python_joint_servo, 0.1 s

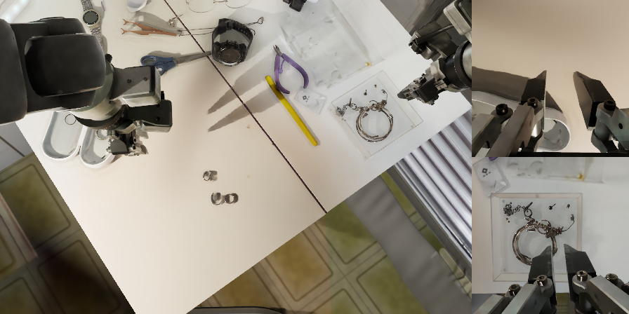R joints -98 -58 26 97 108 -21 -26, 492 -337 99, 18 15 -97, 64 -77 0, 13. L joints -70 -68 120 -108 -81 22 27, 409 99 73, 1 -20 -98, -100 -3 0, 26. Camera 160 0 866, 27 -6 -96, -2 -100 6
right.servo_j([-1.710, -1.007, 0.460, 1.696, 1.881, -0.364, -0.457])
right.gripper.move(0.013)
left.servo_j([-1.215, -1.182, 2.100, -1.893, -1.420, 0.378, 0.479])
left.gripper.move(0.026)

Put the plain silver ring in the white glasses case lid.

right.gripper.move(0.014)
left.servo_j([-1.182, -1.262, 1.984, -1.962, -1.549, 0.457, 0.345])
